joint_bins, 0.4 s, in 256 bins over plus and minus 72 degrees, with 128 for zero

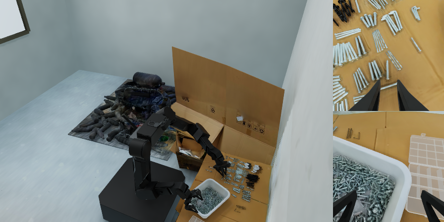R joints -5 5 -2 -114 -6 -1 69, 442 -229 104, 77 1 -63, -1 -100 -3, 99. L joints 43 -33 -59 89 51 17 -55, 527 147 54, 52 -25 -82, -46 -89 -2, 25. Camera 663 -1256 1546, -34 76 -56, 91 41 0

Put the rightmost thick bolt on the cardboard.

128 128 128 128 128 128 128 253 132 134 127 114 129 122 130 66
